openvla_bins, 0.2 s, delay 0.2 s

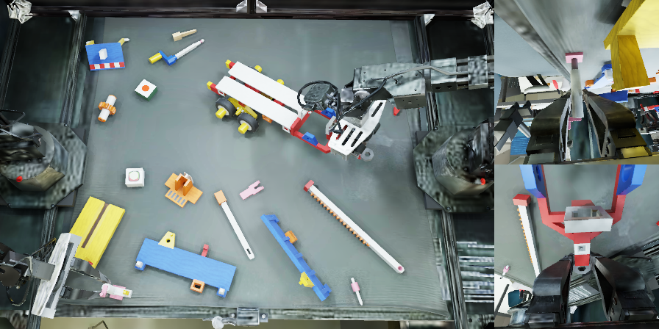R 229 -34 955, 16 44 88, 59 -76 27, 19. L -277 239 898, 69 39 61, 21 -91 36, 15. Camera 993, 0 -35 -93

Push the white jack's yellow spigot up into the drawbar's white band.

128 129 128 128 128 128 0 128 128 128 128 128 128 0
